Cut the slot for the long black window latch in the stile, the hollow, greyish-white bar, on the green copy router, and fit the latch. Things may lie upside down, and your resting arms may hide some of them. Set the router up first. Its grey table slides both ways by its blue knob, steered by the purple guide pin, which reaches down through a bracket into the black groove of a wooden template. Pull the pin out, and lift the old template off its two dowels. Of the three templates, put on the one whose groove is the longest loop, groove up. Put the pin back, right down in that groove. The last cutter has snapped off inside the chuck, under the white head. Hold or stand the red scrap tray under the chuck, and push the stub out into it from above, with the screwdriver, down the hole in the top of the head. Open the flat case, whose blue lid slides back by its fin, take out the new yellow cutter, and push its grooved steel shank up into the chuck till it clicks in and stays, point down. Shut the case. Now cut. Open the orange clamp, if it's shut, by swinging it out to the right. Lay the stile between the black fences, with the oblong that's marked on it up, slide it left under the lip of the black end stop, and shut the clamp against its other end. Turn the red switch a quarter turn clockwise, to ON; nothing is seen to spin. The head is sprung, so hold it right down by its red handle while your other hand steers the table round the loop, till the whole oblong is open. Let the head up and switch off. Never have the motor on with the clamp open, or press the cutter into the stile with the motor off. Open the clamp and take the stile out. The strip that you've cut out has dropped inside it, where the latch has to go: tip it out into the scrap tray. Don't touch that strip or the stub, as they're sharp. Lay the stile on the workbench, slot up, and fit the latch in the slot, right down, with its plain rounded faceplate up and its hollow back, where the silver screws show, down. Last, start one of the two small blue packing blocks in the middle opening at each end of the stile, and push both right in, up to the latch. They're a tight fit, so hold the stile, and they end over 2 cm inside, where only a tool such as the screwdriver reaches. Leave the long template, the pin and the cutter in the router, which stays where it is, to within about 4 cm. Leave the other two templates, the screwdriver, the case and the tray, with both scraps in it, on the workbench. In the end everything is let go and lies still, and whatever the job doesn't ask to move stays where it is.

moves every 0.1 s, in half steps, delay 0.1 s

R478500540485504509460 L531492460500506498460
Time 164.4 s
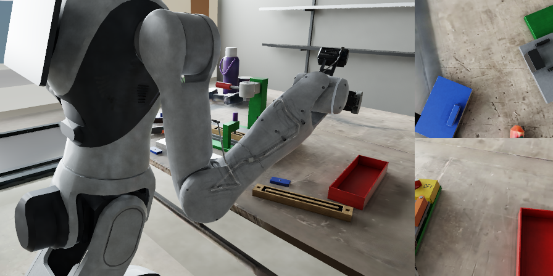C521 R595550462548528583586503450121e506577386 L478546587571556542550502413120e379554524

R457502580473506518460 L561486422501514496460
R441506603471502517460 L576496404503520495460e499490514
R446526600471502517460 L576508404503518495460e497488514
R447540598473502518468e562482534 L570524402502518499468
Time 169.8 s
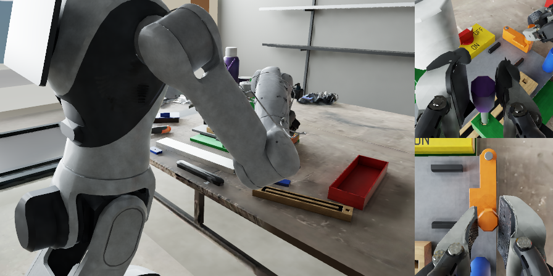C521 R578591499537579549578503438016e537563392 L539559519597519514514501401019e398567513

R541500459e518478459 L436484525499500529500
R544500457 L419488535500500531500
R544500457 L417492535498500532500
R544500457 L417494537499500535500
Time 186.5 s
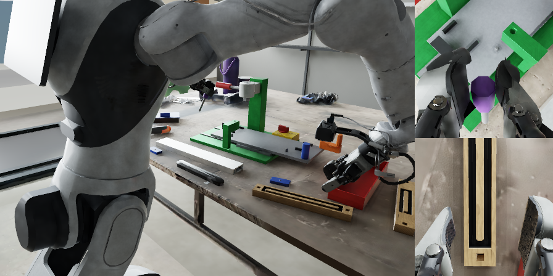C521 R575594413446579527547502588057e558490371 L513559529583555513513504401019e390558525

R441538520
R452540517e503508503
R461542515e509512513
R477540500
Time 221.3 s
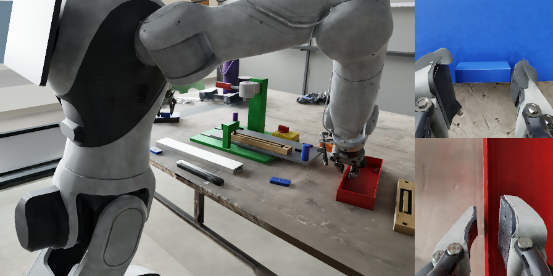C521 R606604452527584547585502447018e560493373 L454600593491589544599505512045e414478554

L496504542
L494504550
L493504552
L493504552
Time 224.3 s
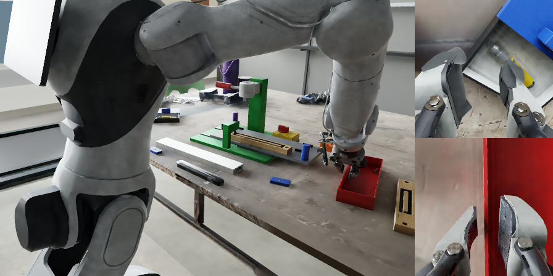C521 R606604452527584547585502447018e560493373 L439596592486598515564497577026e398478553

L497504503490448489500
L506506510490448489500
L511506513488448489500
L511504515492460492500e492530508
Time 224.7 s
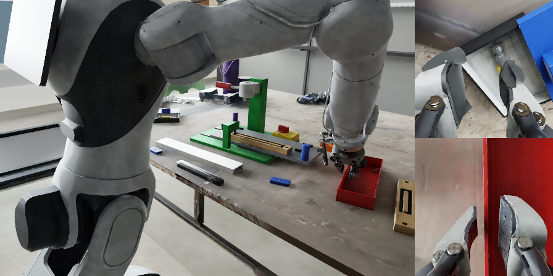C521 R606604452527584547585502447018e560493373 L442597592492600501529501596026e398480553

L507504512495472495500e482532506
L509506504496478493500
L507504506497484495500
L503502505497486497500
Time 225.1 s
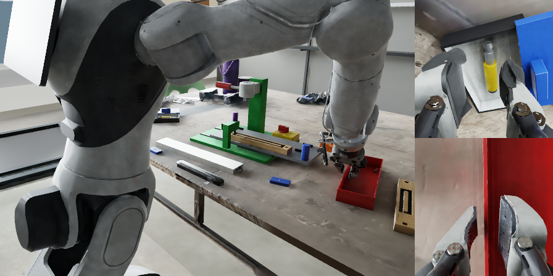C521 R606604452527584547585502447018e560493373 L443597593495600498514503599026e396484554

L503502503495486497500
L504502501497492497500
L504502499
hold
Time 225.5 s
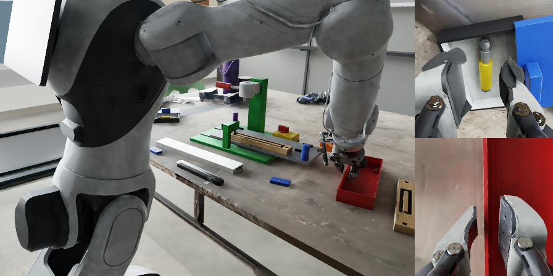C521 R606604452527584547585502447018e560493373 L444597593497600495507505600026e392491555

hold
hold
L520518501
L543534502
L542544498
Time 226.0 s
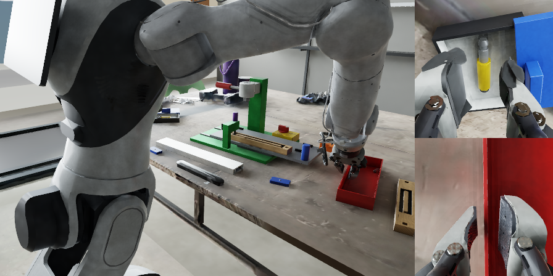C521 R606604452527584547585502447018e560493373 L448600594497600496507504600026e395493556

L529548499
L511540499e511536505
L502528499e496536501
L500516500500498500474
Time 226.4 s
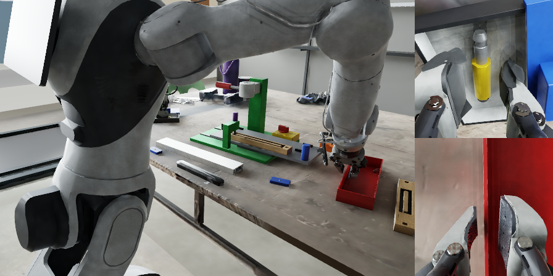C521 R606604452527584547585502447018e560493373 L452608594497600496507505600026e400499557

L500506500500500500474
L498502500500500500486
L498502500500500500486
L498502500500500500486
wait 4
R488456505502494499500 L503462497502504500490
R479414511507490498500 L509422496506506500490
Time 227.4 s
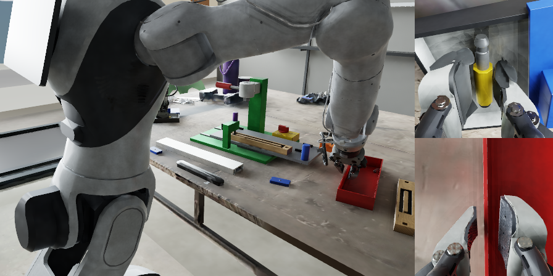C521 R605601452526584547586502449018e558493370 L451607593496600496507504600015e398499557

R455416530518478494514 L537416493517516496490
R432442541523468491514e469526433 L557432485526524496490e477494494
R406460546526460494509e469546434 L571444470530534497490e486502497
R391458555533454494500 L579450466532538496490
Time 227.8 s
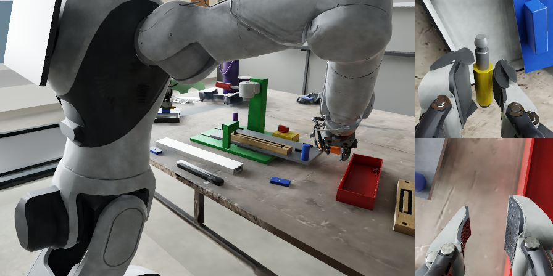C521 R595589458519577561594503466030e553494360 L459594593497599511520490597015e394496556

R389458557534452496500 L578454453538542497490
R387458556533452498500 L577454447542544498490
R390460553531452500500 L570460435540546498490
R388462552530452503500 L564462434542546498490
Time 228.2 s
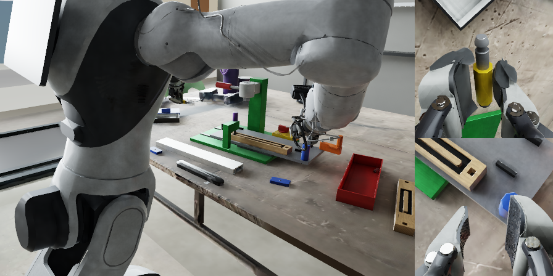C521 R568579471492557582600503508031e551500356 L475584585508590543550459576015e396495556

R388466552529452507500 L559466430541544500490
R385470549529450509500 L560468426539546500490e530512505
R385472549528450513500e542496579 L556470425541546500490e533516506
R385472549525450515500e540508586 L552474422541544500490
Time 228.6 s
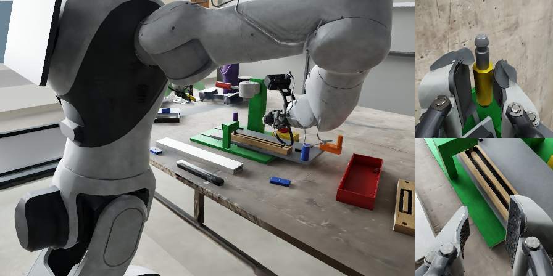C521 R547570480463538585592503539031e557497365 L486577575524575562567441545015e400495557

R386472550525450515500 L551478422539544500490
R385470549527448517500 L548478423539544500490
R433486529514470510500 L546478423541544500490
R481502510501492502500e505514514 L547478421543544501490
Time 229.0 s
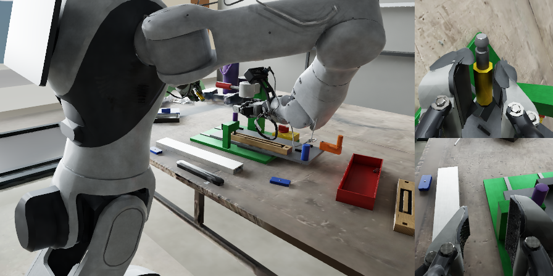C521 R524563489431517570571501570031e564499384 L499569560550549571573432496015e412497558

Re500510494 L544480422543544502490
L544482422541544502490e545520495
L542480422543544501490e534526496
L538484421541542500490
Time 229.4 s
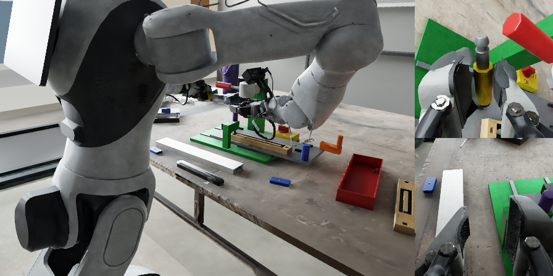C521 R524564489431517570571502570031e564500385 L510562545573526563564440452015e423499557

L539486419541542500490
L538482421543542501490e524516494
L535482418546542499490e511520497
L529488419542540498490
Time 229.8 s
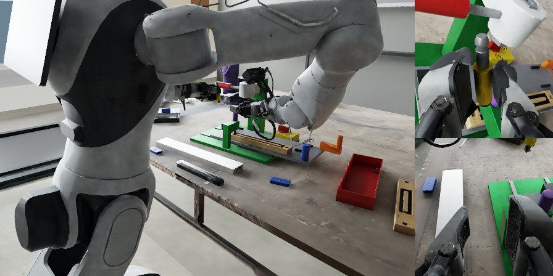C521 R524564489431517570572502570031e564500385 L518558529589510545545458421015e429502555

L523496407543542501490
L520494402546544499490e533496490
L514498396546544499490e530498489
L508502401544540499490
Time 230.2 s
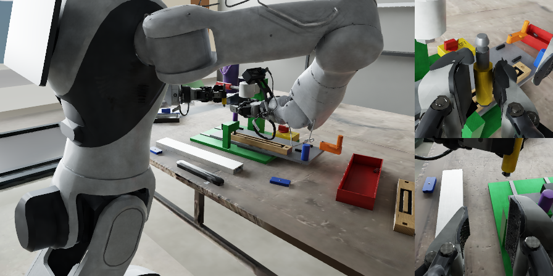C521 R524564489431517570572502570031e564500385 L524555508599499516516486402015e436501553

L507500438525524500490
L504498484508506500490
hold
hold
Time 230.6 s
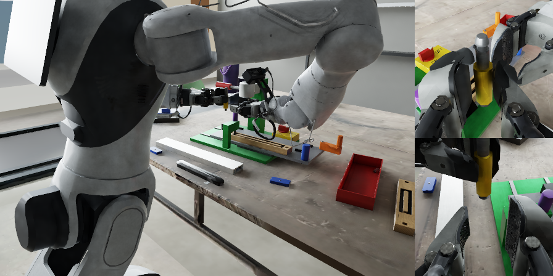C521 R524564489431517570572502570031e564500386 L525555498600498502502501400015e442499550

hold
R487500509
R479500517
R478500513
R483502512
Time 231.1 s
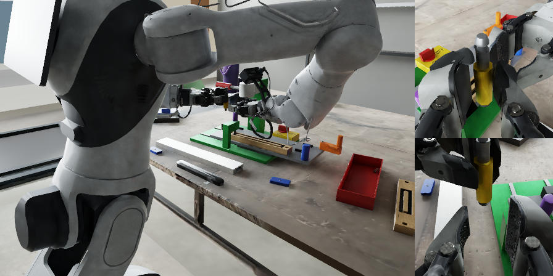C521 R522564491431517570572501570031e564500387 L525554498600498502502501400015e442499550

R483502512
R483500510
R485500509
R488500507
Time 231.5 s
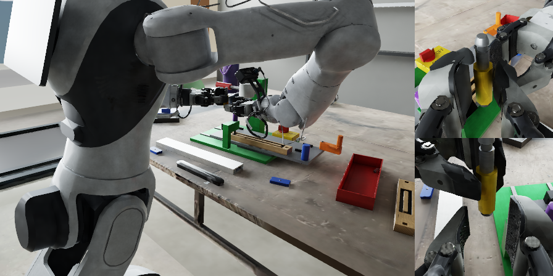C521 R519564494431517570572501570031e565500389 L525554498600498502502501400015e442499550

R488500507
R489500510
R489502510
R493502504500500502469
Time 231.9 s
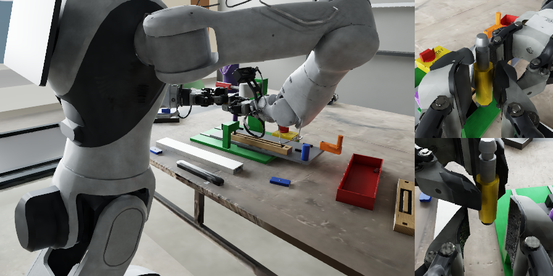C521 R517564495431517570572501570031e565501391 L525554498600497502502501400015e442499550

R496500501500500502469e501508496
R498500501500500500482
R498498501500500500486
R498498500500500500486
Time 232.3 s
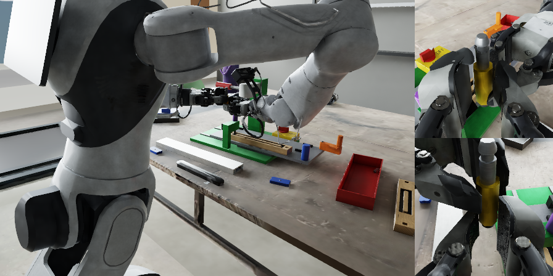C521 R517564496431517570572502570015e565501391 L525554498600497502502501400015e442499550

R498500500500500500486
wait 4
L500500500500500500522
L500500500500500500522
L500502500500500500517
hold
